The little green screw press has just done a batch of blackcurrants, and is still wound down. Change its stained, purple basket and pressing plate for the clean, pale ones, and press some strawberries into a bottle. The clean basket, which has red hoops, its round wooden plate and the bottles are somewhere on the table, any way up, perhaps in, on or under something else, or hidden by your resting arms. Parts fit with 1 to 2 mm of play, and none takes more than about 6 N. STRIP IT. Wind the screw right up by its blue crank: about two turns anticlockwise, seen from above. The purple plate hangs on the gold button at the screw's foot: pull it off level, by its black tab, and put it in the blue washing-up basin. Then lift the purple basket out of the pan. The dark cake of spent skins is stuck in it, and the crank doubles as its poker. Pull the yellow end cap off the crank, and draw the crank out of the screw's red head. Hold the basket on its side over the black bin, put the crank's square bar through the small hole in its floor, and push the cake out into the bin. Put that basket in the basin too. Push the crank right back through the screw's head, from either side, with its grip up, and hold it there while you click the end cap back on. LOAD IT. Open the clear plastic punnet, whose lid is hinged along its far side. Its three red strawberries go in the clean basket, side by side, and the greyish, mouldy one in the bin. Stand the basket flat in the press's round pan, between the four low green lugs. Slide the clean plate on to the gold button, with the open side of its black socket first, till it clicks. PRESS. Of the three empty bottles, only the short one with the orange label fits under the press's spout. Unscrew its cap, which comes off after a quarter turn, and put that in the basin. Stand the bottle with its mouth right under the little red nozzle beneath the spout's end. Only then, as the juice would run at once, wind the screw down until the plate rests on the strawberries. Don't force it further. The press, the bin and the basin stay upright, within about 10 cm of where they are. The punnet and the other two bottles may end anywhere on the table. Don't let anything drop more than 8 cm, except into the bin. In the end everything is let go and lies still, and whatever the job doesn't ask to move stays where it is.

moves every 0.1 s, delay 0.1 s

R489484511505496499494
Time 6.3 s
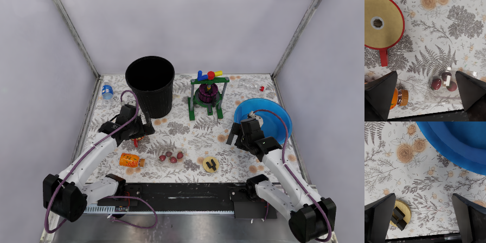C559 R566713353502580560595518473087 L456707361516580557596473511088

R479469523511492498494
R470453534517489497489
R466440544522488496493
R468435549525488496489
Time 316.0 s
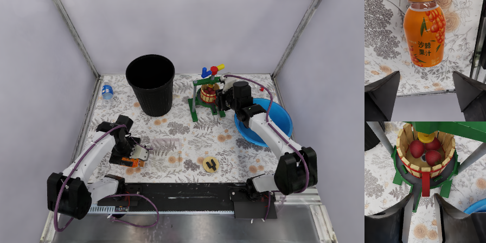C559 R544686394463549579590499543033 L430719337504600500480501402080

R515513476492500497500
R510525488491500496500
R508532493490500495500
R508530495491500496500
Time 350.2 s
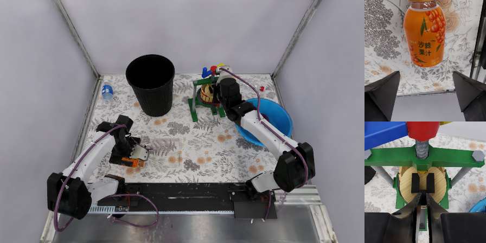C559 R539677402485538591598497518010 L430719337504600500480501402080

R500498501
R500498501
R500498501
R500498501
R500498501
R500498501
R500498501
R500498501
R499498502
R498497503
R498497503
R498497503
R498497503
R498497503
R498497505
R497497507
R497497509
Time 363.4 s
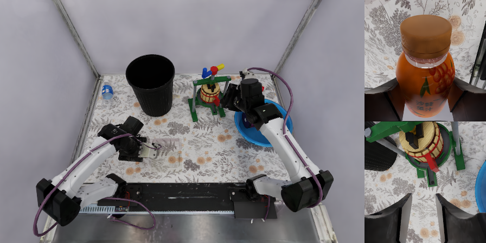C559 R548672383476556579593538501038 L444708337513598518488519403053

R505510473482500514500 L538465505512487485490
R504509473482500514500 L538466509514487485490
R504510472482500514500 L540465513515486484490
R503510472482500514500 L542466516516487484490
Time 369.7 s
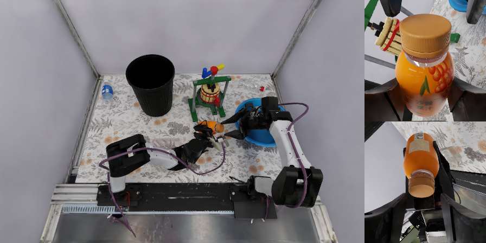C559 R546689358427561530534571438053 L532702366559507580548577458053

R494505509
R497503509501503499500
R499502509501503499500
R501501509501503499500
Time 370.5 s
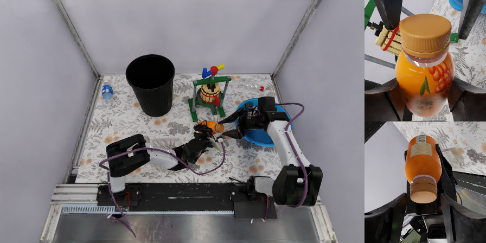C559 R544691359426561530533571438053 L532702366559507581548577458053

R501500503
R500500502
hold
hold
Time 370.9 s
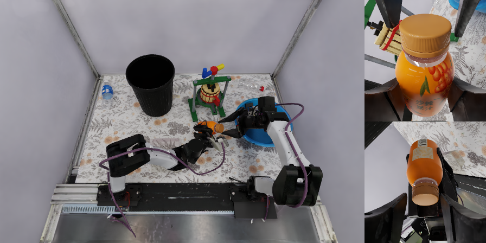C559 R544691361427561532532571437053 L532703366559507581548577458053

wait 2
R498500498
R496502496
R495502496
R496501498
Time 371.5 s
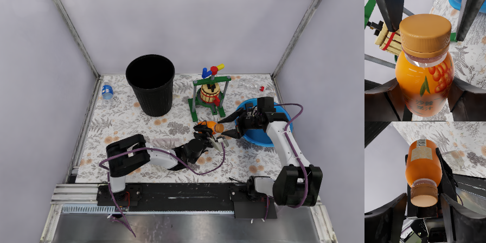C559 R543692359427561531533571437053 L532703366559507581548577458053

R499498500
R500498501501501500460
R500498501501500500460
R500499501501500500460
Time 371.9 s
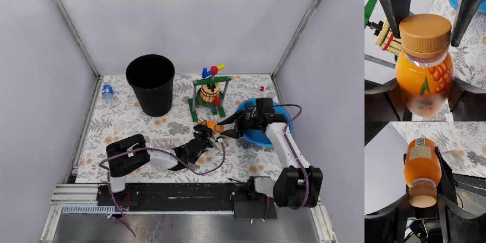C559 R543692359427561531533571437039 L532703366559507581548577458053

R500499500501500500462
R500499500500500500462
R500499500500500500462
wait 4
R500498501506495497490 L501501499495505503490
R500498501511490494490 L501501499489511506490
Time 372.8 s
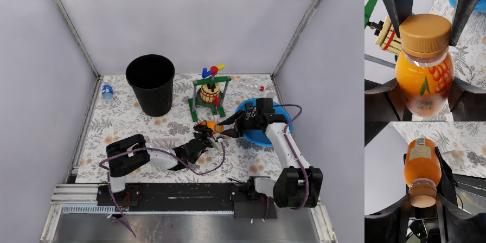C559 R543692359427561531533571437039 L532703366559507580548577458053

R499498501516485491490 L502502498484515509490
R499496501520481490490 L501501497481518511490
R499496500521479489490 L501502496480518512490
R500498499521479488490 L502504494479519513490
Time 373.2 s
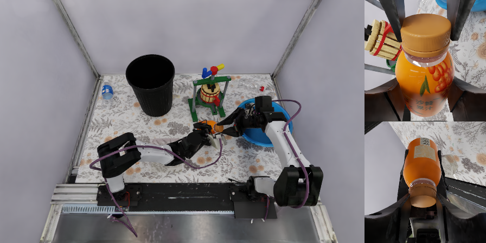C559 R543691361429562532546576454039 L532703367569522569535573442053

R500499497520479488490 L501504492478519513490
R499498497520478489490 L500503491477519513490
R499497496519478489490 L499502491477519513490
R498497495519477490490 L498501490477519512490
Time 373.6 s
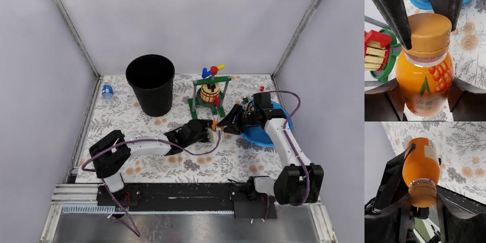C559 R543691362431565533561576478039 L533704367576542550515563424053

R497496494518477490490 L497501489478519512490
R497497493518477490490 L497501489478519512490
R498499494517478489490 L500499489479520511490
R498501494517479489490 L500500489479520511490
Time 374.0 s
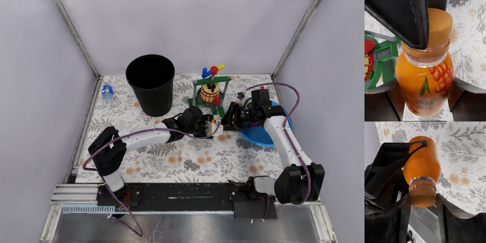C559 R542689362432566533571571505039 L532704366577558527496547412053

R498501493511483492490 L499500490485515508490
R498501493506488495490 L498499491490510505490
R499499492501492498490 L499496492496505502490
R500497494500495500490 L501493495498503501490
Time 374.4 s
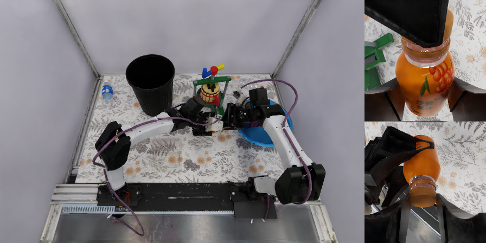C559 R542690361433568531574564519039 L531707365574566511484534407053

R502494496500496500490 L503491497
R504491496500497501490 L505489498500503499490
R503490496501497501490 L505489499500503498490
R504490495500497501490 L504492499
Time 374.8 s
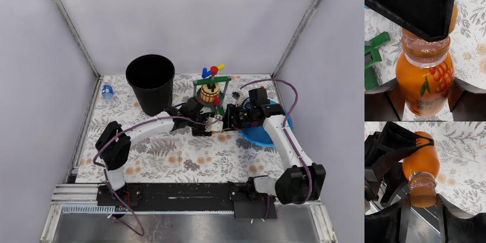C559 R542689360433568530574564521039 L531706364573567510482533407053

R505491494500497501490 L503495499
R506491494 L503496500
R504491495500497502490 L502497501
R502492496501497502490 L501498501
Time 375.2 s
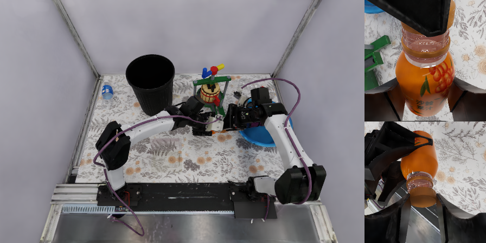C559 R544689359434569529575563520039 L532705364574566508481533407053

R500492497501497502490
R500493498501498502490
R500492498501498502490
R500492499501498502490
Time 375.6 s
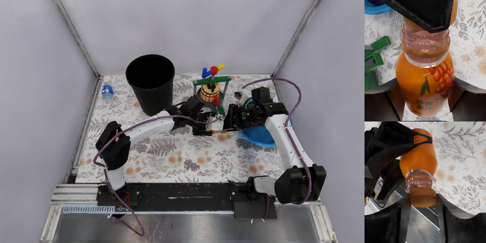C559 R544688358433569528574564520039 L532705364574566508481533408053

R500493499
R499496499
hold
hold
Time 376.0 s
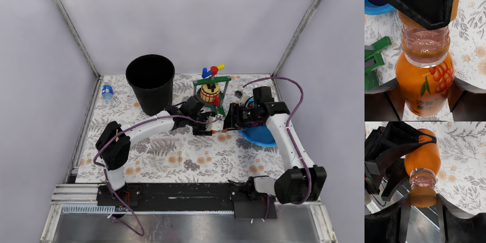C559 R544687358432567528573564522039 L532704364575566508481533408053

hold
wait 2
R515504502499503497490
R530507504497505494490
R537509504497506492490
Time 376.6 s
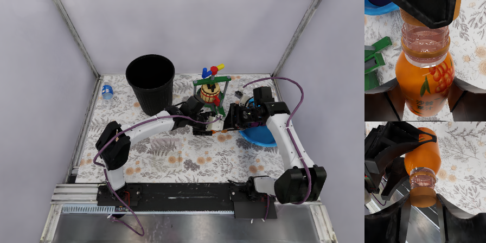C559 R547687358433568530574564521039 L532704364575566508481533408053

R539516506495507489490 L500503501501495497490
R538524507494506487490 L501505503502491494490
R541530509492507486490 L501508503502487492490
R533525508494506488490 L500505500501489493490
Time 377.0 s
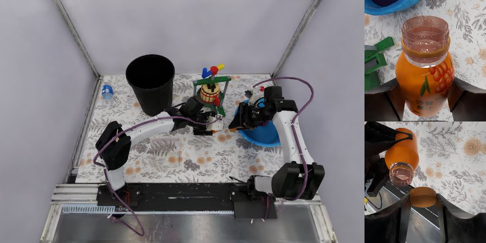C559 R558691361441574531580559512039 L532708365576564512486534407053

R534524508495506487490 L503496501502488491490
R535524508495507486490 L506490501503487488490
R542528511494508485490 L505492500503485487490
R535525509494507487490 L503494500502487489490
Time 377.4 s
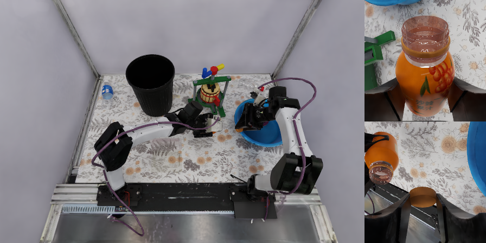C559 R567696363450580531585552504039 L532710366578559521498536407053

R536525510495507487490 L504494501502487489490
R537524512496507486490 L504494503503486488490
R544527515496509484490 L503496502503484487490
R537523514496507486490 L502495502502487489490
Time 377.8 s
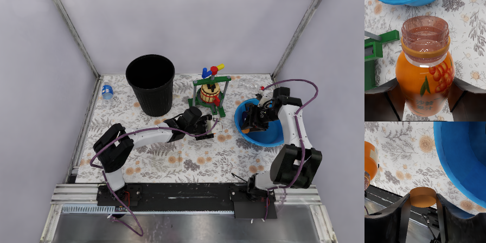C559 R576703365459586529590544495039 L533712366579553531511538408053

R538523515497507486490 L503492502502486488490
R540522516497507485490 L504491503503485487490
R546526517496509484490 L503496502503484486490
R538522514497508486490 L500498502502487490490
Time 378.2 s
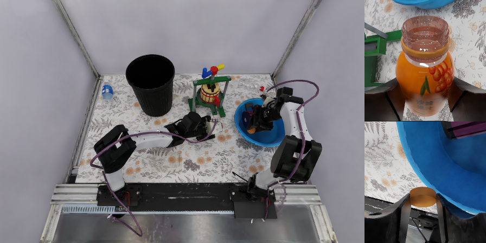C559 R586709369469591528593535487039 L534713367579545541524539411053

R539522514497508485490 L502498502501486489490
R541522514497508485490 L502501504501485489490
R547526516495510484490 L501507503501483488490
R539522513496508486490 L498512502500486491490
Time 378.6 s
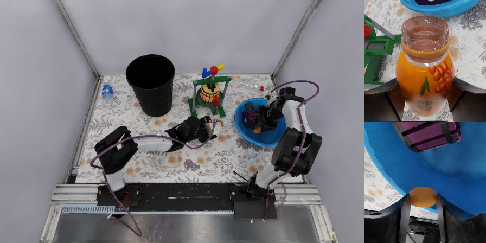C559 R595715372480595525595525480039 L536710368579535551537538415053

R540522513496508485490 L499514501500486491490
R541521513496509485490 L499511503500486490490
R547524516496511483490 L500510503501484489490
R540521513496510486490 L498510503500486491490
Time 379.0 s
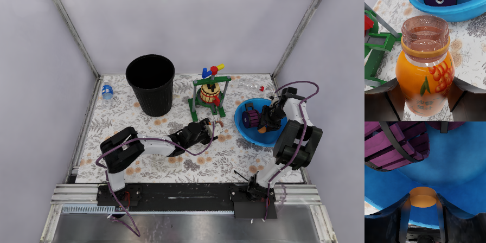C559 R603720374489597523595517475039 L537713368576529558547536420053

R537525510496510486490 L497511502500484489490
R536528511497510487490 L497511503501482487490
R531525510498509488490 L497511502500483488490
R525530507498507490490 L496514502500481487490
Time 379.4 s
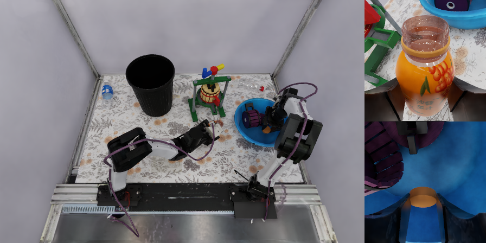C559 R611728377498598519595508469039 L539715369571522567560533427053

R517531505499506492490 L496512503501479485490
R512525503500505494490 L496511504502476483490
R508521498498505495490 L497512505502474482490
R507515496497504496514 L498507506503474480490
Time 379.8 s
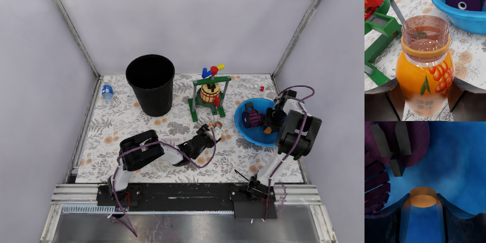C559 R615734379503598520594504467039 L539722369559514580575527440053

R507510496498504496512 L500499508504473477490
R506510495497504496511 L499497509504473476490
R506510494497504496500 L498500508504472476490
R504509494497504497500 L496504509503476480490
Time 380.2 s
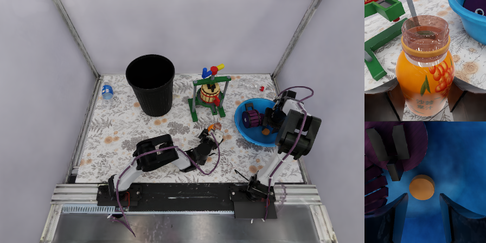C559 R616735380505598520594502466050 L541724372541502591590516459053

R502507495497503498500 L495507509502481484490
R501503497 L493508507501486488490
L494505504500491491490
L495505504500494493490
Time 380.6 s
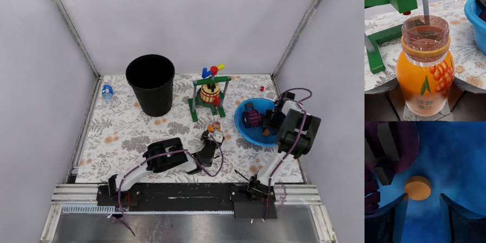C559 R617737378507598517593499463050 L542726374528495596596506473053

L496507504499496496490
L498509505499497497490
L498512507499497498490
L497513508499498498490
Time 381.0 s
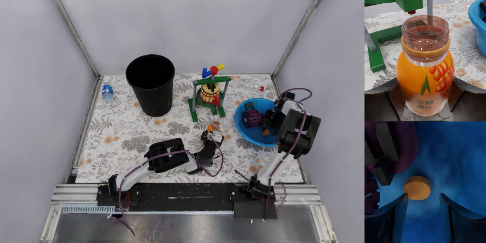C559 R617737378507598517593499463050 L542727375526494596597504474053

L497511507
L497509505
L499506503
L500505501
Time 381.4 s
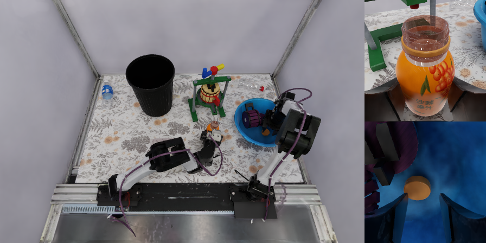C559 R617737378507598517593499463050 L541729376524494597597503476053

L499505501
L499506501
L499506501
L499504501
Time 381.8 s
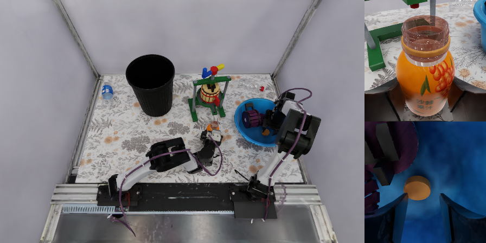C559 R617737378507598517593499463050 L541729376524494597597502476053

hold
hold
hold
hold
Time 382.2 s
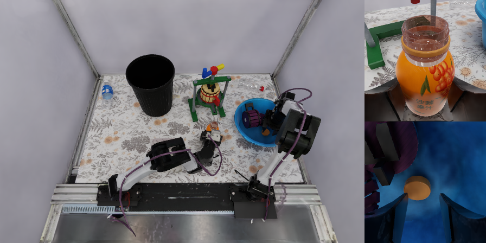C559 R617737378507598517593499463050 L541730377524495597597502476053

R500485499 L500501503501499500490
R499470497 L500504506502500499490
R498455497 L500506508503500498490
R499442500 L499509509503500498490
R490439503507498499500 L500506506
R480445501509496500500 L503500502502502500490
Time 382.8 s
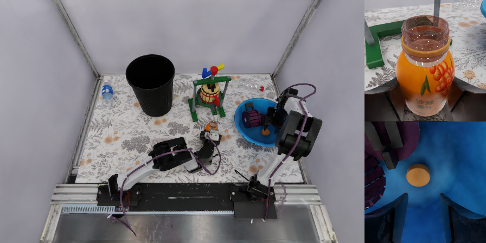C559 R617725378508598518593499463050 L540733380522492597598498478053

R473454499509494501500 L503497499502503501490
R467459502511493501500 L504498501502503502490
R464463505512493502500 L503499503501502502490
R462464505514493502500 L503500505501502503490
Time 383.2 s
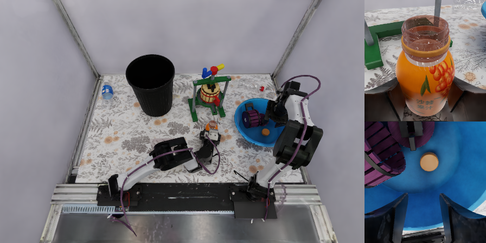C559 R609712379508595529595501470050 L541732380522491597597496477053

R470473503511495502500 L503500504501502503490
R470474504511495502500 L503502504501502504490
R470473507512495502500 L504503504501502504490
R465470508514494502500 L504504505500502504490
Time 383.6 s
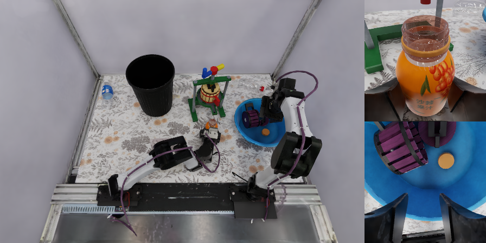C559 R600704380506592539597504477050 L541731382522490597597495478053

R470474508513495502500 L503504504500502505490
R471470510514495502500 L503505505500503505490
R471470512515495502500 L503505505500503505490
R467467513516494502500 L504505505500503505490
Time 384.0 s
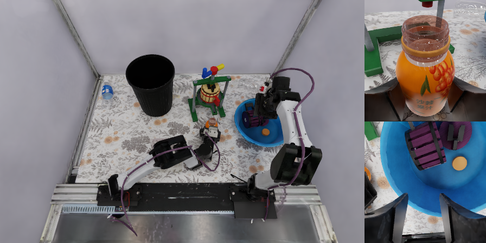C559 R591697380502587548598506484050 L541731384522490597597495478053

R472470513515495502500 L504506504500502505490
R472467513516495502500 L504507504500502505490
R472466515517495502500 L504508504499503506490
R467462516518494501500 L504508505499503506490
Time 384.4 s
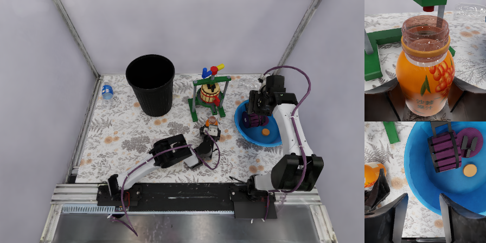C559 R581690381498582557599508492050 L541731385521489597597495478053

R472465515517495501500 L503507504499502506490
R473462516518496501500 L504505504499502505490
R475458518519497501500 L504506504500503504490
R471454519521496501500 L504507505499503505490
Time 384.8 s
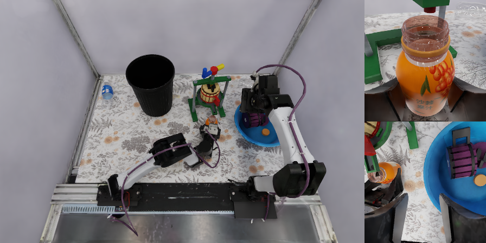C559 R572684382492576565600510501050 L541731387522489597597496478053

R475456518519497501500 L504507504499503505490
R474452518521497501500 L504506505499502504490
R474450519521497501500 L505505504500502504490
R469447519523496502500 L505506505500503504490
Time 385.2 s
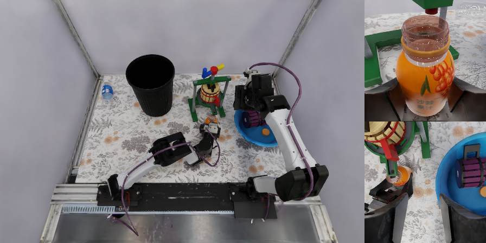C559 R563677384488568572599509509050 L541731389522489597597496478053

R475451517520497502500 L504507504499503504490
R475450517521497503500 L503508504499502504490
R474447517522497503500 L503507505499502504490
R469444518523496503500 L505506505499502504490
